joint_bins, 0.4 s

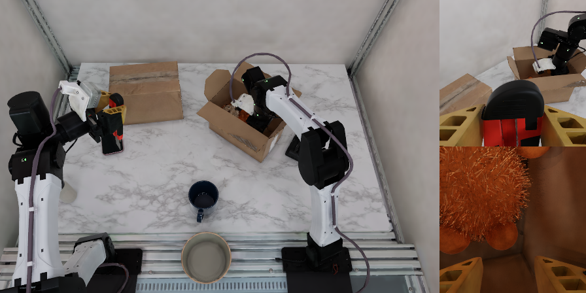R joints 23 121 103 -62 12 -34, 428 -168 94, 23 -13 -97, 79 -56 26, 39. L joints 14 57 63 -25 57 18, 293 226 376, 67 -72 -17, -73 -68 0, 39. Camera -157 6 973, 49 -3 -87, -1 -100 3

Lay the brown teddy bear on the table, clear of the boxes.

127 132 122 137 129 126 110 128 128 128 128 128 128 0
